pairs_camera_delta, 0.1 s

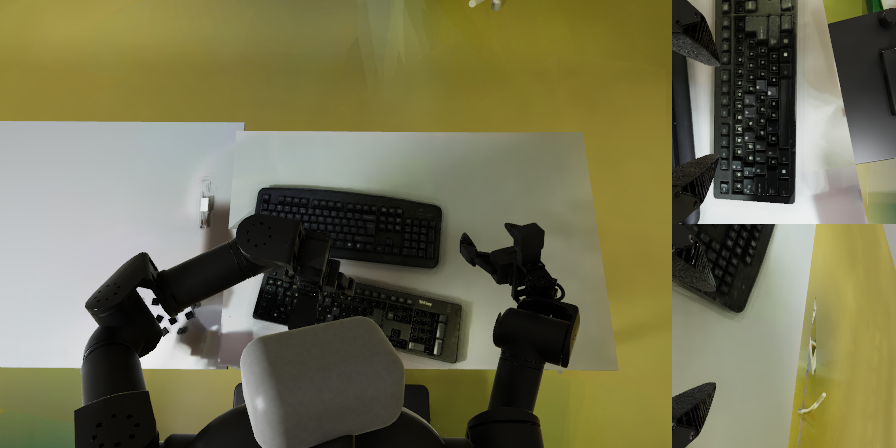R 329 8 1247, -20 -54 82, 97 -22 10, 92. L -34 140 1212, 1 33 94, -98 -20 8, 90. Camera 1301, -1 -33 -94

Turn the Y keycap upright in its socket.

done
